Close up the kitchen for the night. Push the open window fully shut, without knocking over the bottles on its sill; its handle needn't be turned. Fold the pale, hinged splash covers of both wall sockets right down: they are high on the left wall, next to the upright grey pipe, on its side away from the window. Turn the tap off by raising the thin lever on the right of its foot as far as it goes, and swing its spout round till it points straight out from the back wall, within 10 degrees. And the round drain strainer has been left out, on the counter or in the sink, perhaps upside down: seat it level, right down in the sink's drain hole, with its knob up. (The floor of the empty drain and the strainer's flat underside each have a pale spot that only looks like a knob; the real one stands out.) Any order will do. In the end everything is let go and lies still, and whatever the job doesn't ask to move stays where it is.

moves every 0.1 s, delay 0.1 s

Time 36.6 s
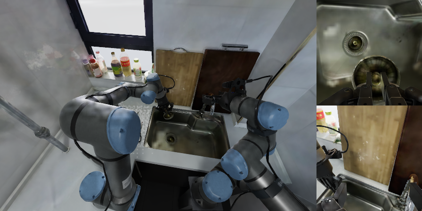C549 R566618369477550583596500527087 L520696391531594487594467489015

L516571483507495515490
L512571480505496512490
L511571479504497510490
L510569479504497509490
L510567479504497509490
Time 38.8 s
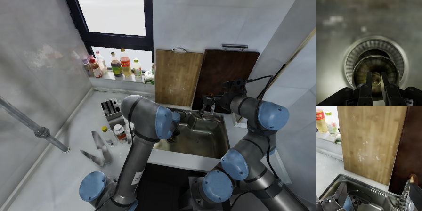C549 R566618369476550583596500527087 L530764384500600503600500496015

L500514501
L500513501
L500508500
L500504500
hold
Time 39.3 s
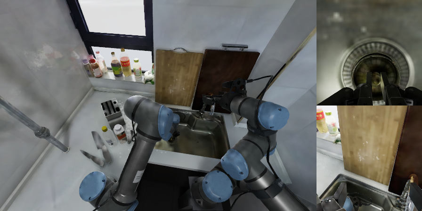C549 R566618369476550583596500527087 L530769384500600503600500496015

hold
L499501500500500500514
L499501500500500500514
L500501500500500500514
L499501500500500500506
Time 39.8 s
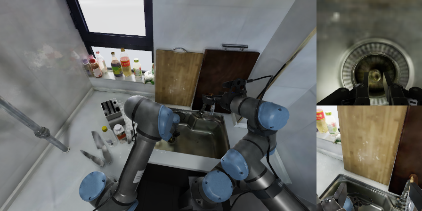C549 R566618369476550583596500527087 L530769384500600504600500496026

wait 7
L500491500
L500481500
L500462496
L500451492
L501442488
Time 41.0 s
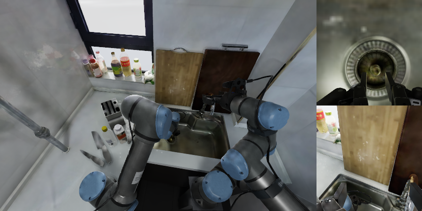C549 R566618369476550583596500527087 L530761383500600503600500496029

L501441486
L501448486
L500456488
L501470492
L501478495
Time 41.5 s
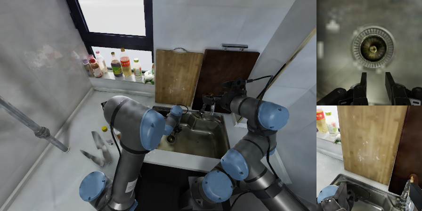C549 R566618369476550583596500527087 L530738378500600503600500496029

L501489497
L500494499
hold
hold
hold
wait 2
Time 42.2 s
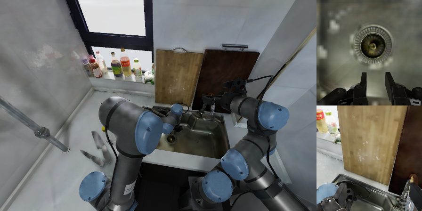C549 R566618369476550583596500527087 L530734377500600503600500496029

hold
hold
hold
hold
hold
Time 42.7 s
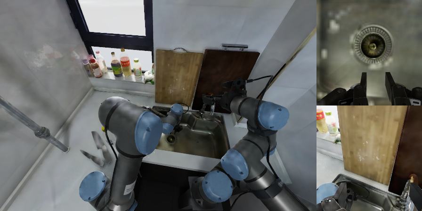C549 R566618369476550583596500527087 L530734377500600504600500496029

hold
hold
hold
hold
hold
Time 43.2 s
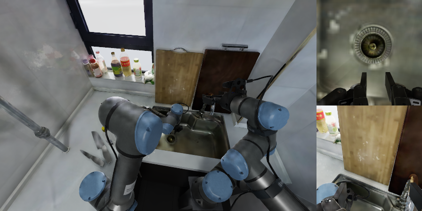C549 R566618369476550583596500527087 L530734377500600504600500496029

hold
hold
hold
hold
hold
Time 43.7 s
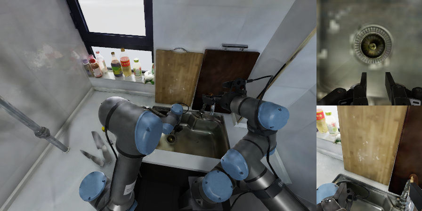C549 R566618369476550583596500527087 L530734377500600504600500496029

done
